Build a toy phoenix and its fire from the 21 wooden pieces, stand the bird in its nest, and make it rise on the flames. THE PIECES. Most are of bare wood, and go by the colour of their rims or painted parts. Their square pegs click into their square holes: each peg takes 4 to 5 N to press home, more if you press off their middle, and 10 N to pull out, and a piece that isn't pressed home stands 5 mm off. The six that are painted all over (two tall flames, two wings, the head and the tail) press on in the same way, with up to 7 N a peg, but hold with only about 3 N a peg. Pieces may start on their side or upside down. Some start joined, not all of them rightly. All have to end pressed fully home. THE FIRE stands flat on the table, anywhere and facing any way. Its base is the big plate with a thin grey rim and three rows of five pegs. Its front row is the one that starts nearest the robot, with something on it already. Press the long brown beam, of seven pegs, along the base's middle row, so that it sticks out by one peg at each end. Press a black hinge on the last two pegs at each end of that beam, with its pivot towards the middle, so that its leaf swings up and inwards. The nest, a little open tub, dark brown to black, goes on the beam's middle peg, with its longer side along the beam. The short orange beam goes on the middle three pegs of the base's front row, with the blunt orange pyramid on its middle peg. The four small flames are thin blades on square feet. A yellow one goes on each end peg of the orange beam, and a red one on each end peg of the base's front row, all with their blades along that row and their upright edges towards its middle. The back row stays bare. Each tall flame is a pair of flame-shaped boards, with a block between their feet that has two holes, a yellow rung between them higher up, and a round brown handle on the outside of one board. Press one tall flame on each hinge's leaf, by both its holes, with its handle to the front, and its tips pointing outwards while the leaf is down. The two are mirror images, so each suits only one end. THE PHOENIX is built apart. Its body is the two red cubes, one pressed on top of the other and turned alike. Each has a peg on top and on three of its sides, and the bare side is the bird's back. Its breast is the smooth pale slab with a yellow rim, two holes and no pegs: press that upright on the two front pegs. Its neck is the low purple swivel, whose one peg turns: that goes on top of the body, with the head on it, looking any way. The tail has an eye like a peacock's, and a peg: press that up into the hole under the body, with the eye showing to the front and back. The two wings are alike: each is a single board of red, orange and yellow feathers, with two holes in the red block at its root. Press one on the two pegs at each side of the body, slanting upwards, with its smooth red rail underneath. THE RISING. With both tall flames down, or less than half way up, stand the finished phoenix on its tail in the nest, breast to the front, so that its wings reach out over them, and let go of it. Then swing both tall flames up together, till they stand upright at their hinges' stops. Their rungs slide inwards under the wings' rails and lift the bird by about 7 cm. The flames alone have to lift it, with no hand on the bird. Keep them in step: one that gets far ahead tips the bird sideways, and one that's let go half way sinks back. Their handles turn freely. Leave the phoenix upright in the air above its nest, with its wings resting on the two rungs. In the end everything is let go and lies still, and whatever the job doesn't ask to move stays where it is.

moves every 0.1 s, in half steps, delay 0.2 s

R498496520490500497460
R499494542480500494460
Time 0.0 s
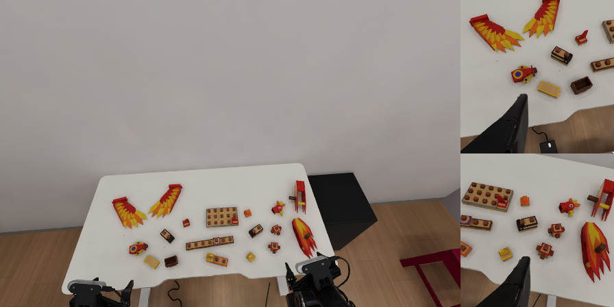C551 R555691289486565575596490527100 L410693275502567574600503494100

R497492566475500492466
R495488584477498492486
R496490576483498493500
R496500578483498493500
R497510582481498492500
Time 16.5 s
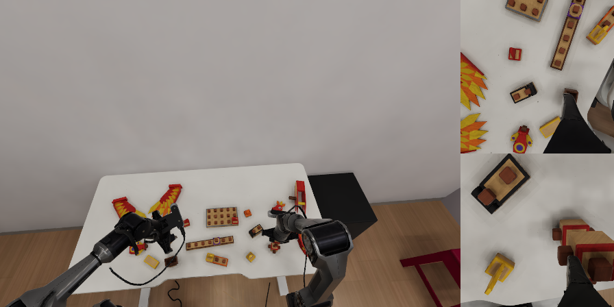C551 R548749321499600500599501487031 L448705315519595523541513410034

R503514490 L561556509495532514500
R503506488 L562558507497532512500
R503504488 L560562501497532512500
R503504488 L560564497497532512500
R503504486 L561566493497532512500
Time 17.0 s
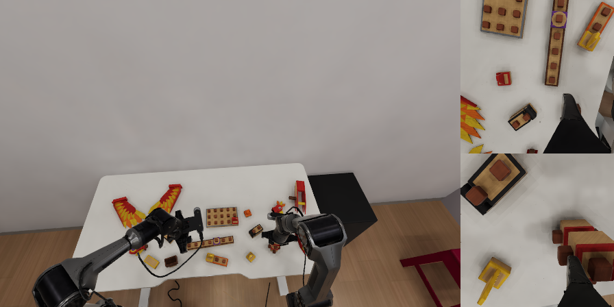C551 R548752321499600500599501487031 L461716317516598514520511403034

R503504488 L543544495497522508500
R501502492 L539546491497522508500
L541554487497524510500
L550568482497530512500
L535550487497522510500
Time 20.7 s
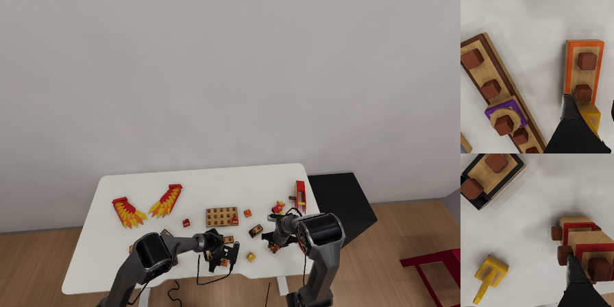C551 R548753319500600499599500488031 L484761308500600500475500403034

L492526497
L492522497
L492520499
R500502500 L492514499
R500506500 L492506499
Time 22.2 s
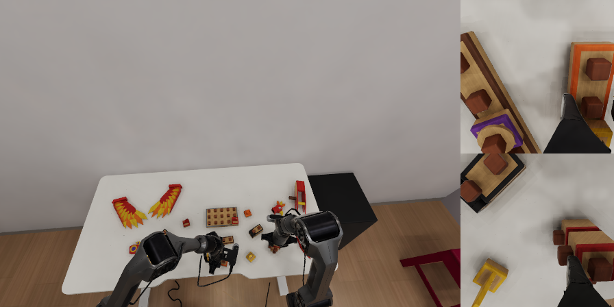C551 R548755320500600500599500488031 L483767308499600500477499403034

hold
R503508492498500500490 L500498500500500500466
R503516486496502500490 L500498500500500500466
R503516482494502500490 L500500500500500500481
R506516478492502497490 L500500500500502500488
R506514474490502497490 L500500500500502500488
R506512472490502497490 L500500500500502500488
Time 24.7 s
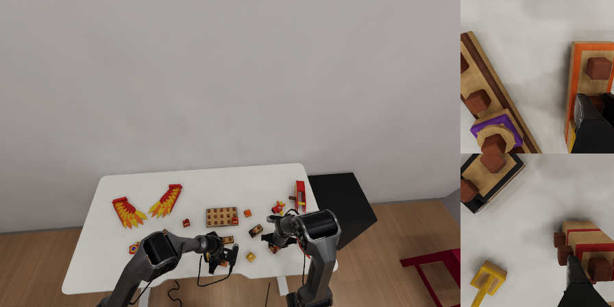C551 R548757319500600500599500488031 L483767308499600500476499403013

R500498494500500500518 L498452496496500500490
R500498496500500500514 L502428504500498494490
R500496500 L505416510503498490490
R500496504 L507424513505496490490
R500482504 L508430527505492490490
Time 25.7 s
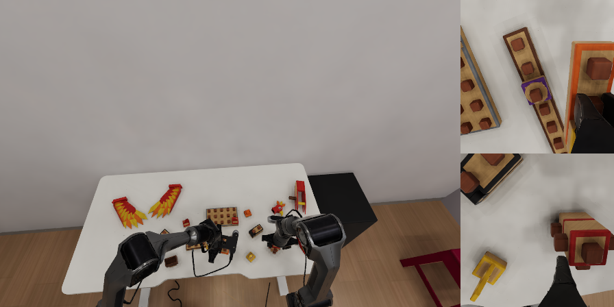C551 R548752317500600499599500487047 L485745317507600506481507402013

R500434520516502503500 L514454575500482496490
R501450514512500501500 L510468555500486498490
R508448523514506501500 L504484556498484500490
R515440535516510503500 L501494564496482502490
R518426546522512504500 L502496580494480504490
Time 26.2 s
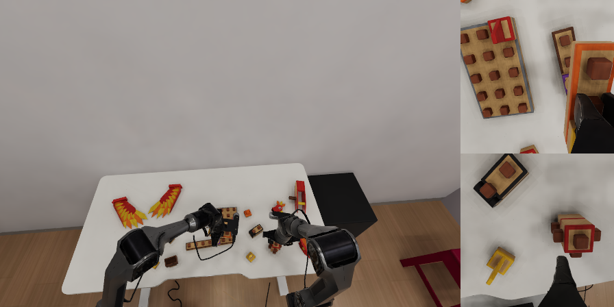C551 R548743319499600506599502486047 L487738330509599508490509401013

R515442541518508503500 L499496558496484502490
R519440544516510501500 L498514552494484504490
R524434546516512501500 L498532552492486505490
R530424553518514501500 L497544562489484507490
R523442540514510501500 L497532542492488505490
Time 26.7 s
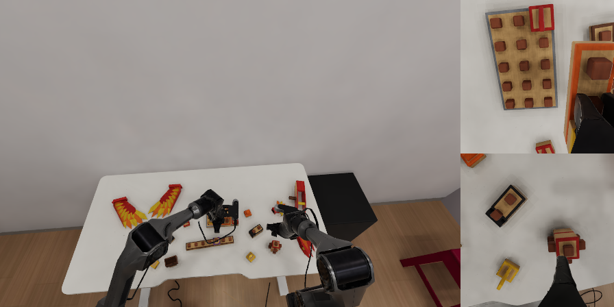C551 R551732326498599516597506478047 L486741343505600507500507400013

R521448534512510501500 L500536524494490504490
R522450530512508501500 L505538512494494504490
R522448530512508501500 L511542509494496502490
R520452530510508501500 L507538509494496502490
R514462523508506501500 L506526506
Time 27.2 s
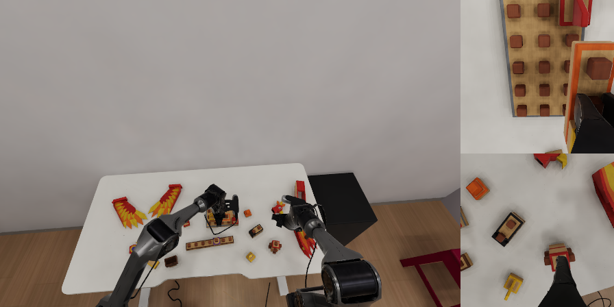C551 R556723331499597523596507471047 L485750350500600502505502400013

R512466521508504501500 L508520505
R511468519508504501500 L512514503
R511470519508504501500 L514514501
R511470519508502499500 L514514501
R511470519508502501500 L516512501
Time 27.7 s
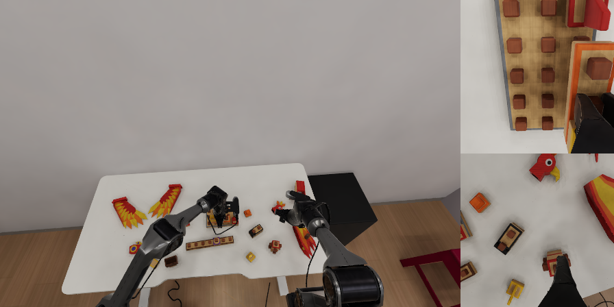C551 R558718333500597525595508468047 L485756350499600500505500400013

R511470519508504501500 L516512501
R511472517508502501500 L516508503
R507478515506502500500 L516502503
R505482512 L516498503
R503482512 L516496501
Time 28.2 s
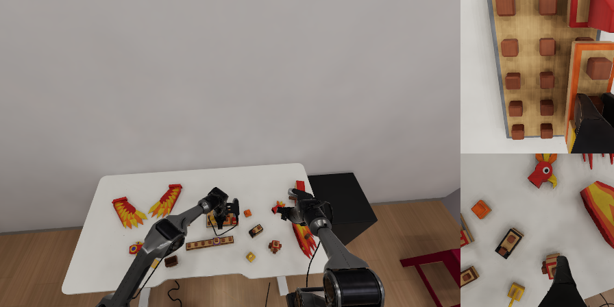C551 R559716334501596526594508467047 L485759350498600499506499400013

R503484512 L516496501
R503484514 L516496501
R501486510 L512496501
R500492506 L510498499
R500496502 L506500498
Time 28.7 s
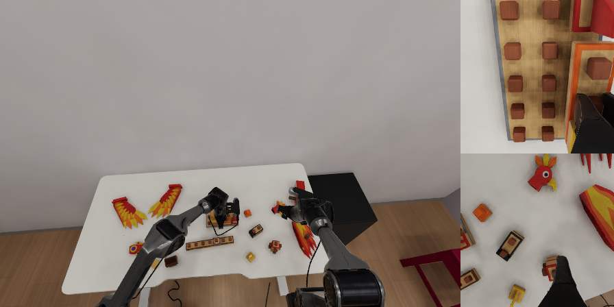C551 R560715335501596528594509467047 L486759351499600499507499400013

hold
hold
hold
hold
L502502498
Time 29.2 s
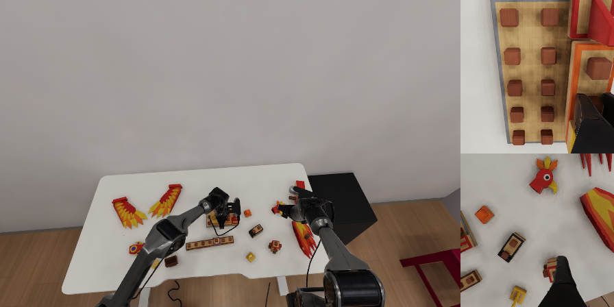C551 R560714335500596528594509467047 L487759350500600500507500400013

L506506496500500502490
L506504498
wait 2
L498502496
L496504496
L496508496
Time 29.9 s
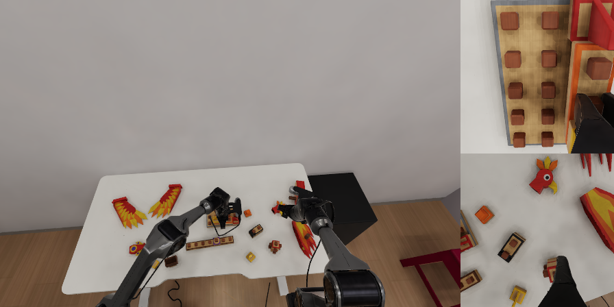C551 R560714335500596528594509467047 L488759351500600500507500400013

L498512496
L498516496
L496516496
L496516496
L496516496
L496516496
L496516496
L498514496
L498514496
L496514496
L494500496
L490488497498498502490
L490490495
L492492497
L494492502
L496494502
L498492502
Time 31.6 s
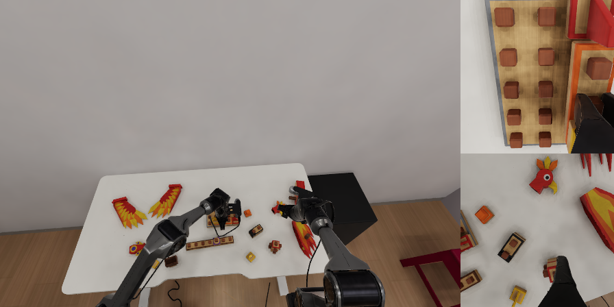C551 R560714335500596528594509467047 L487760350499600499507499400013

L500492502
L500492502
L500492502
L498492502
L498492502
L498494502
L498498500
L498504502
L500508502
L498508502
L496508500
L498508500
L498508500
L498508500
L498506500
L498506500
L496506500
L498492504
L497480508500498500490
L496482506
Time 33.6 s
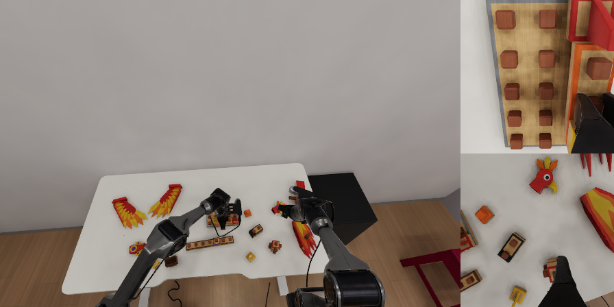C551 R560714335500596528594509467047 L488760350499600499507499400013

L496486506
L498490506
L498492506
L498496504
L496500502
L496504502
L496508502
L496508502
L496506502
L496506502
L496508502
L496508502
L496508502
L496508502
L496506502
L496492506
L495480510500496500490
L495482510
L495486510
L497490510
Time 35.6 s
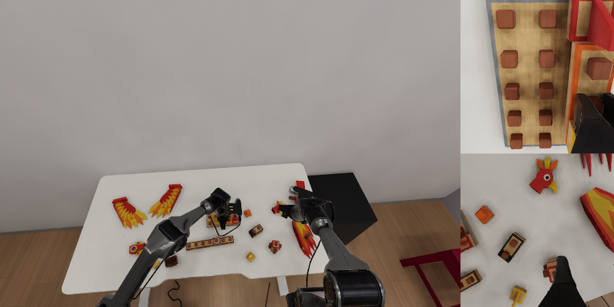C551 R560714335500596528594509467047 L488760350499600499508499400013

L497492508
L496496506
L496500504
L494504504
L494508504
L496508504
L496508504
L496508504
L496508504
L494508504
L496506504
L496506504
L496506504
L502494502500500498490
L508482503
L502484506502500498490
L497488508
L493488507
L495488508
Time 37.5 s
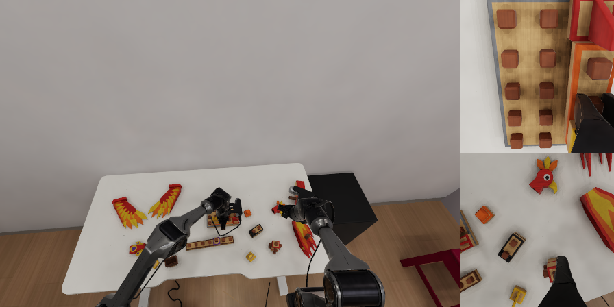C551 R560714335500596528594509467047 L488760350498600499508499400013

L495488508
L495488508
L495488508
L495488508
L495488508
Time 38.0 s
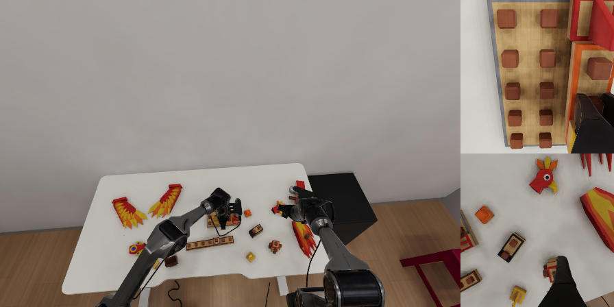C551 R560714335500596528594509467047 L488760350499600499508499400013

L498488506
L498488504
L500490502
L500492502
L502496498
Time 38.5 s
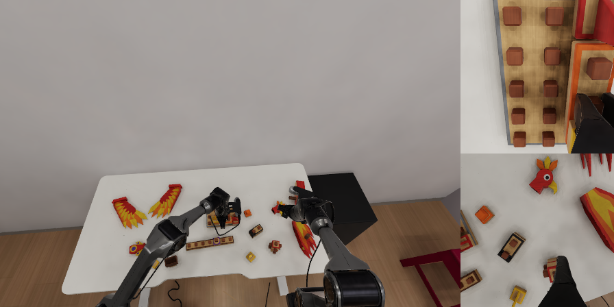C551 R560714335500596528594509467047 L487759351499600500509500400013

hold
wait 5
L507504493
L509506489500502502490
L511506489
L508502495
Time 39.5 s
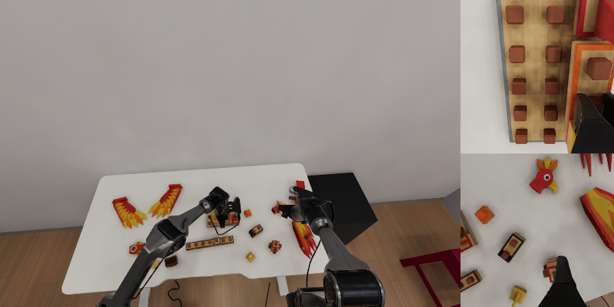C551 R560714335500596528594509467047 L487759351499600500509500400013

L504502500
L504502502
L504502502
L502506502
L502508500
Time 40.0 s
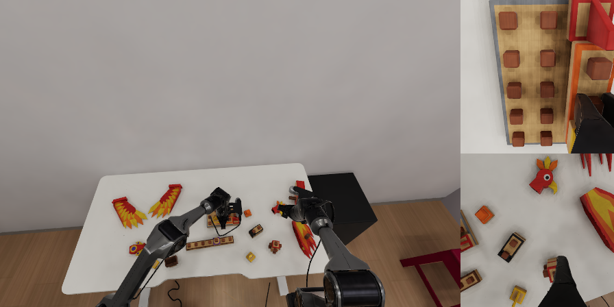C551 R560714335500596528594509467047 L488759350499600500508500400013

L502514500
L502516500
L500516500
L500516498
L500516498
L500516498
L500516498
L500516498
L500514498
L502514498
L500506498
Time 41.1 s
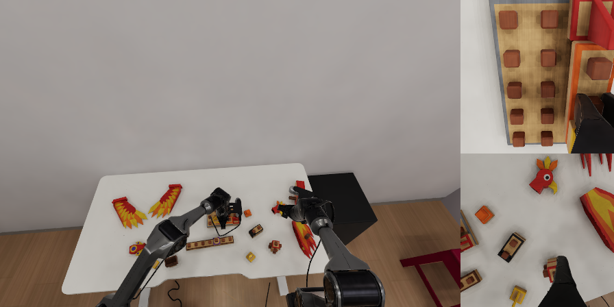C551 R560714335500596528594509467047 L488760350499600500508500400013

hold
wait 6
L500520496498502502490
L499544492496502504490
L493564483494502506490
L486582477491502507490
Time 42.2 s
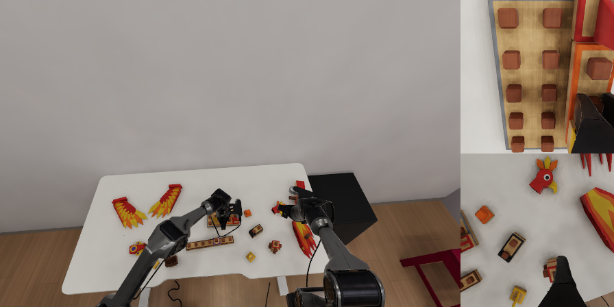C551 R560714335500596528594509467047 L488761350498600499508500400013

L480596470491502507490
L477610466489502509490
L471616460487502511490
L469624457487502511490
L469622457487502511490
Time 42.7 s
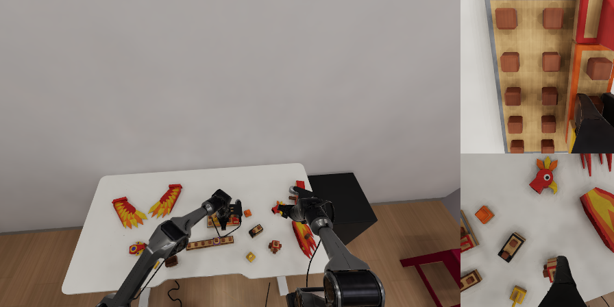C551 R560714335500596528594509467047 L488763350497600499508500400013

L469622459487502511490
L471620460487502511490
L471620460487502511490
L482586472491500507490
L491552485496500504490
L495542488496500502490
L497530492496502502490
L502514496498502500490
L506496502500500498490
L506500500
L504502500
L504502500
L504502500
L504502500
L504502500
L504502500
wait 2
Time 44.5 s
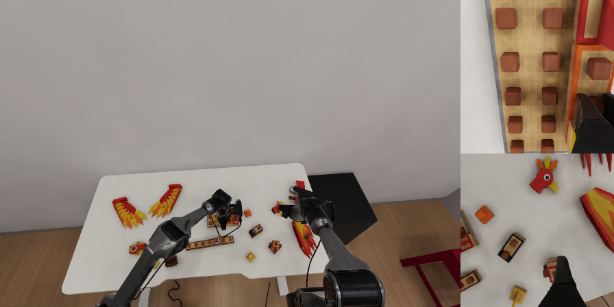C551 R560714335500596528594509467047 L488763350498600499508500400013

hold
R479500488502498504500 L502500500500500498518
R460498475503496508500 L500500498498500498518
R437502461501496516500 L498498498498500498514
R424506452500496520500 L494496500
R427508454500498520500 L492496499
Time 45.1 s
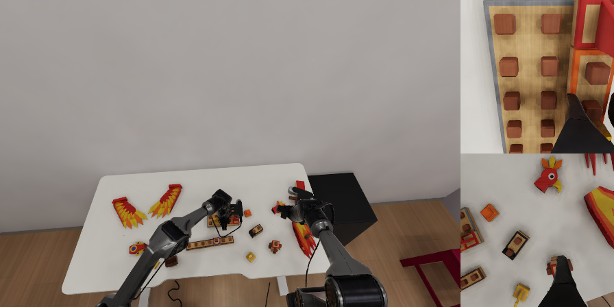C551 R555713333497595530594513469047 L489763350499600499507499400030

R428510452498500522500 L492482499
R426510452496502526500 L490470499
R422510448496502528500 L490456499
R443508461496502520500 L492458503
R443510461494504522500 L487442509504498500500
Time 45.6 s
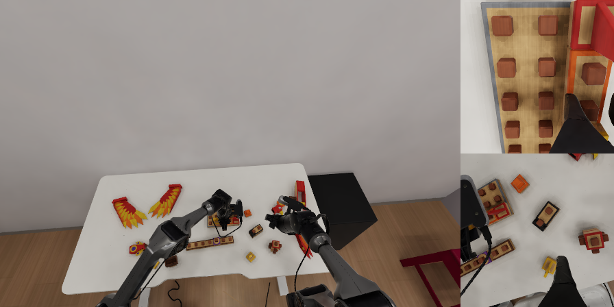C551 R540713323481594529591527469047 L489761350500600499507499400030

R435510459490506525500 L483430515508496501500
R428512452488508529500 L480420519510496499500
R429512454484510529500 L463424535518490499500
R435512459482514527500 L444432550524486502500
R441510463482514525500 L435442559528482502500
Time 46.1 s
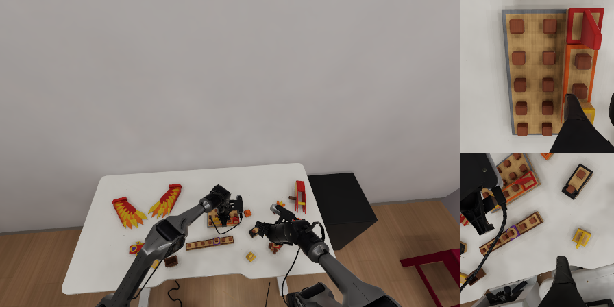C551 R527714315467591524584540463047 L489750351502600503508502400030

R446512470480516522500 L428448569532480501500
R448514474476518520500 L424454572534480501500
R452516478476518518500 L424458568534482501500
R455518484475518516500 L423462564534484499500
R455518490475520514500 L419462562536486497500
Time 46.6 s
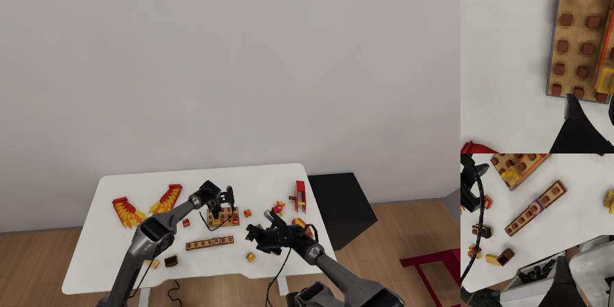C551 R516715309454587517572547449047 L477743362501598521518521404030

R458518495477520512500 L419464560534486497500
R456518502477522512500 L415468555537488495500
R453518510475524510500 L412470551539492491500
R459518511477522508500 L420474544535494491500
R456524519473526508500 L424486524533502483500
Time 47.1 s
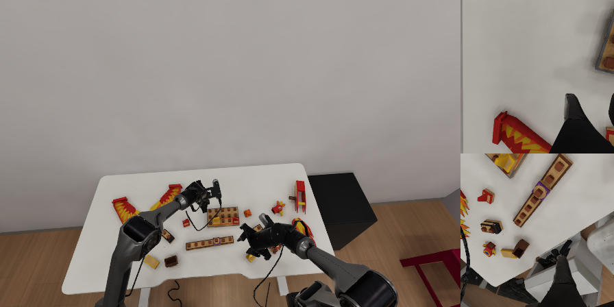C551 R508718309449585509559543432047 L463739371501591542525540412030

R454532524471530508500 L425496506532508476500
R451542534469532506500 L446510474522514470500
R453548538469532506500 L468518453513518465500
R466538529478526502500 L483510459506514472500
R470544530478524500500 L500510452498514472500
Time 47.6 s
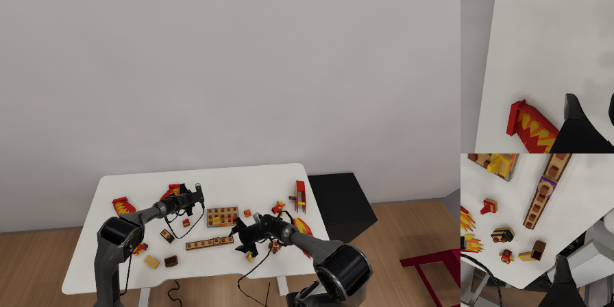C551 R499724314446584503542530415047 L450743369517582555529549418030

R469552534476526500500 L509512443492516471500
R472554530478524500500 L509512443490514473500
R473562532478524498500 L511512439488512475500
R475570534478522496500 L513510437488510475500
R475576536476522494500 L513512433486510475500
